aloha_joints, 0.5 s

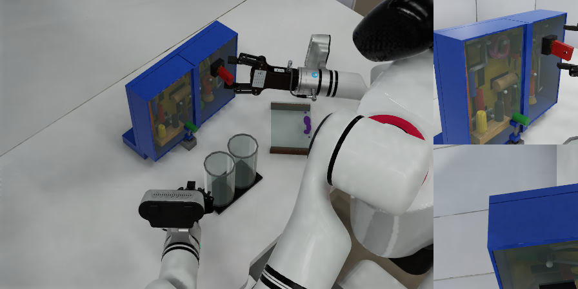R joints 19 121 -119 -28 0 -62 116, 438 -35 180, 74 67 9, -1 15 -99, 61. L joints 11 -78 127 81 18 37 -50, 302 210 152, 62 -66 -42, -73 -69 0, 0. Camera -146 582 1050, 43 -42 -80, -70 -72 0
[0.187, -1.355, 2.225, 1.422, 0.317, 0.654, -0.870, 0.00, 0.325, 2.109, -2.079, -0.491, -0.002, -1.086, 2.029, 0.96]

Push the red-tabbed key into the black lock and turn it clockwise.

[0.187, -1.355, 2.225, 1.422, 0.317, 0.654, -0.870, 0.00, 0.275, 2.086, -2.096, -0.526, -0.011, -1.101, 2.031, 1.00]
